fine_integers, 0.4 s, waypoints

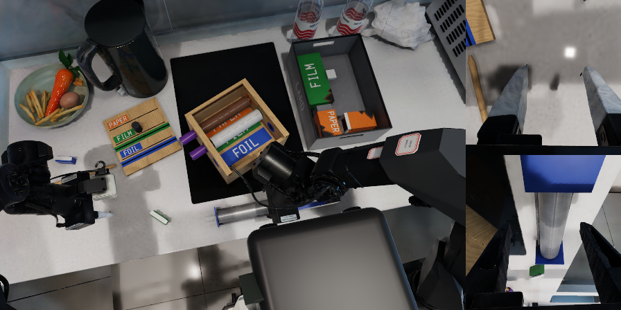R 234 -57 66, 3 31 -95, -100 5 -1, 53. L 320 288 85, -1 -35 -94, -100 -1 1, 43. Camera 162 40 743, 29 -7 -96, -24 -97 0
23397,-5744,6554,-19885,20934,3058,5279,31980,28845,8458,20351,-20118,3540,4298

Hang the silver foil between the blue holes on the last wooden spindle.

23017,-5531,5932,-19981,20929,3169,5156,38625,43306,6440,22580,-20962,758,4450
